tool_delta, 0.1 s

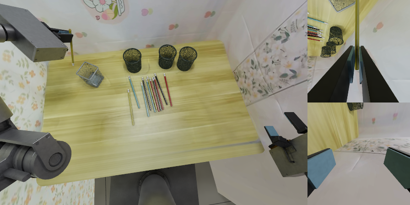R 440 441 70, -1 35 94, 1 -94 35, 82. L -277 368 343, 34 71 62, -73 -21 64, 7. Camera 640, 3 95 30, 100 -3 0

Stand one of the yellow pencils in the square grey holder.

R501497499 L502518501499493471493
